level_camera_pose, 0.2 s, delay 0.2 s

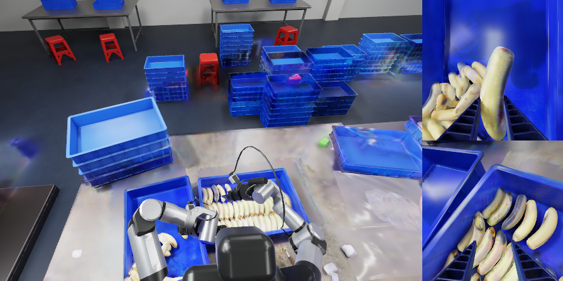R 72 1092 641, -64 66 40, 69 26 68, 49. L -153 1097 440, -49 81 32, 87 42 27, 32. Camera 1253, -1 71 70, 100 1 0
R518773410436566540569526568049 L462774360451581532587542527032

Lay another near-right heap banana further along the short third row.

R511767402427565519544524586050 L468771376479580556585543470014
